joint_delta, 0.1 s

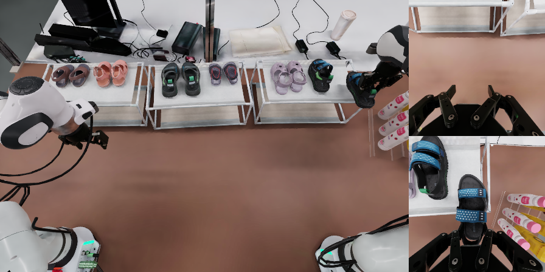R joints -8 15 -3 -96 -2 109 -11, 608 -651 281, -4 -4 -100, 2 -100 4, 54. L joints -49 -40 32 -155 22 117 -35, 335 438 253, 0 0 -100, 4 -100 0, 83. Camera 6 6 1012, 46 2 -89, 3 -100 0

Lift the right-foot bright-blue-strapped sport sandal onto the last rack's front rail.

R501622513664525449496460 L500500500500500500500501
